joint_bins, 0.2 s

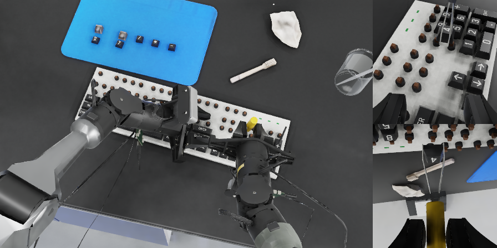R joints 32 107 -67 -85 21 -72, 459 -93 128, 83 10 -55, -5 99 10, 13. L joints -18 131 -95 -67 49 103, 462 -2 68, 19 -78 -59, -98 -21 -4, 40. Camera 114 -38 990, 36 8 -93, 21 -98 0

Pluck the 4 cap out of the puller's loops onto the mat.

126 127 129 126 122 129 0 127 136 118 125 135 135 103
